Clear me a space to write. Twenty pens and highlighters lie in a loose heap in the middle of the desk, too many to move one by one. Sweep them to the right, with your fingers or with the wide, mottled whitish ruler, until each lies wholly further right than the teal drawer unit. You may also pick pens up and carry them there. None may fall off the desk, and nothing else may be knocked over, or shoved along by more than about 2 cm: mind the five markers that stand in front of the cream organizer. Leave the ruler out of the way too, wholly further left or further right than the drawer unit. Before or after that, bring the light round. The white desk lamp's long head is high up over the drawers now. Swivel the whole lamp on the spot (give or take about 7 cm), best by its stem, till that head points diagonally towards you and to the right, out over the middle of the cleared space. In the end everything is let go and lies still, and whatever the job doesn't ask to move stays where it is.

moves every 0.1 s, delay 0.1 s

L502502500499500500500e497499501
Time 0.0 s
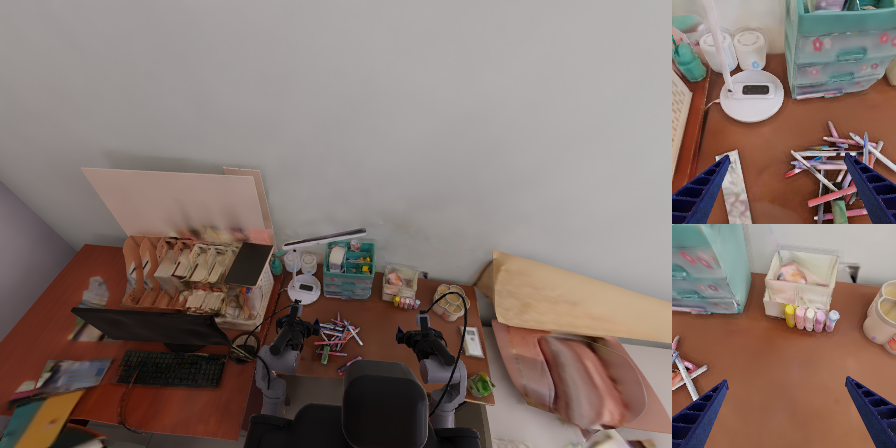C547 R581775367494560580600502506104e582769262 L474772377520557580597498478103e453769272

L507509500496501498500e490498505
L511519500492502498500e480495510
L512529499488502498500e471491515
L508537496485501498500e465487518
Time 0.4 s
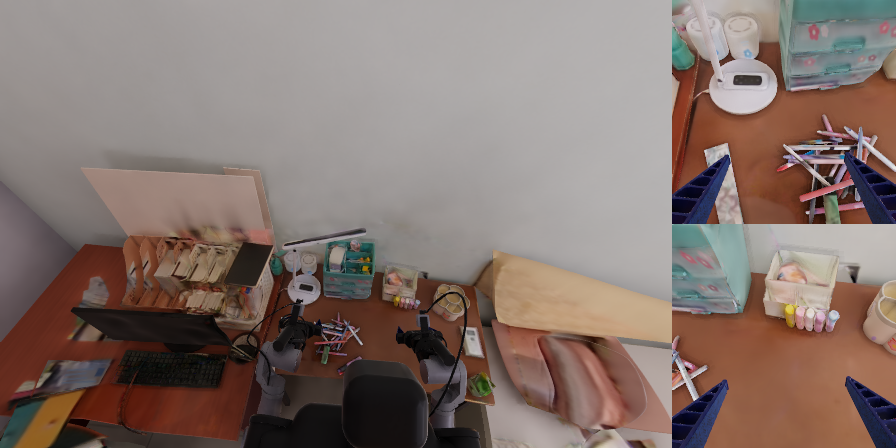C547 R581775367494560580600502506104e582769262 L477780377523564573597492477103e446767275

L497544492482498500500e462483519
L484548488480493503500e461479521
L470547486479490505500e462475521
L458543485481487506500e465473519
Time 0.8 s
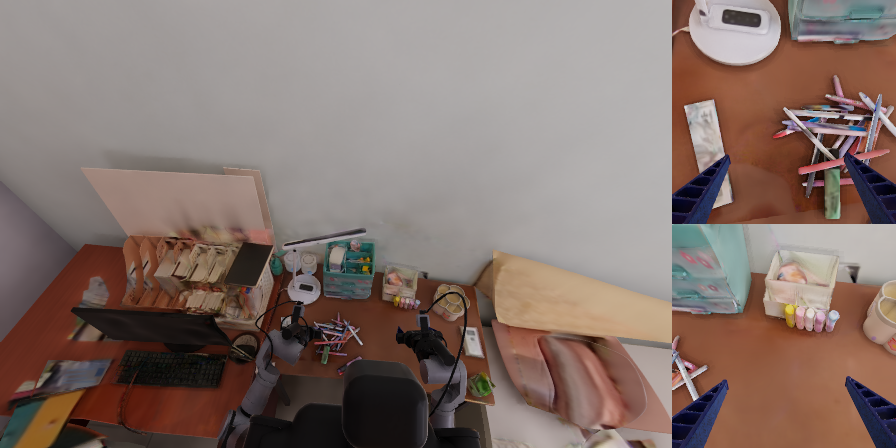C547 R581775367494560580600502506104e582769262 L472798372516583554599488489103e431759282

L450535486484485508500e469473515
L452527487487485508500e475475513
L459517490490487507500e482480510
L473509494494493504500e489488505
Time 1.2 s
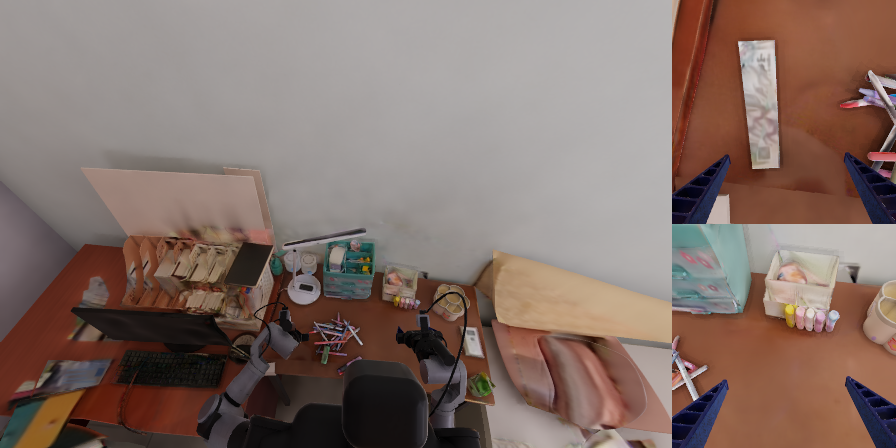C547 R581775367494560580600502506104e582769262 L453810367497592538599498513103e421750288

L489503498498498502500e496495501
L498501500
hold
hold
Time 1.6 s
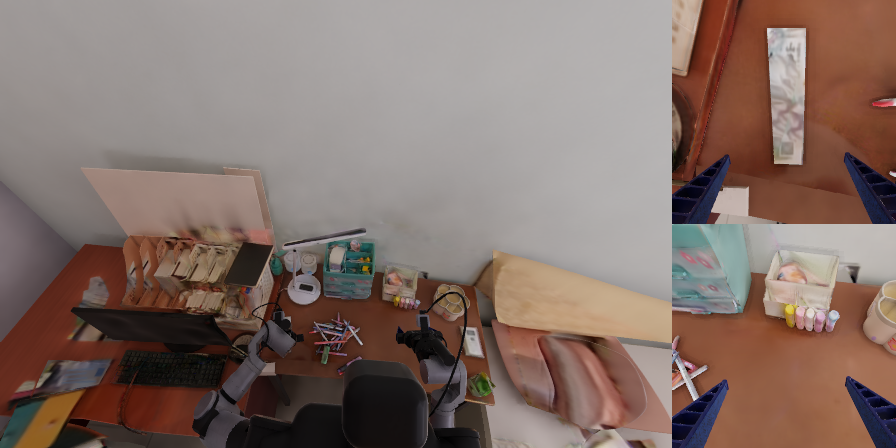C547 R581775367494560580600502506104e582769262 L450811366494593537599500515103e419748289

hold
R498500500e500500501
R493502502499500502500e500500502
R486503504498499505500e500500505
R478505505497499508500e500499508
